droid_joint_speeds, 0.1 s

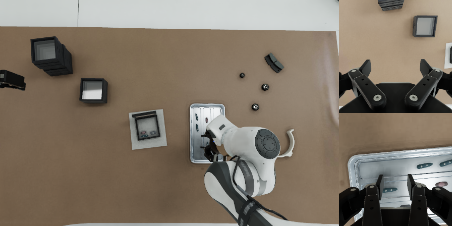R joints 24 2 2 -141 25 151 -78, 444 -150 45, 3 27 -96, 100 -9 1, 40. L joints 1 0 -3 -97 -1 101 1, 581 421 315, 3 -1 -100, 0 -100 1, 88. Camera 427 7 886, 15 -3 -99, 0 -100 3

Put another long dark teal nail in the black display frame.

[-0.03, 0.05, -0.03, -0.03, 0.12, 0.01, -0.37, 0.55, 0.00, 0.00, 0.00, 0.00, 0.00, 0.00, 0.00, 0.00]
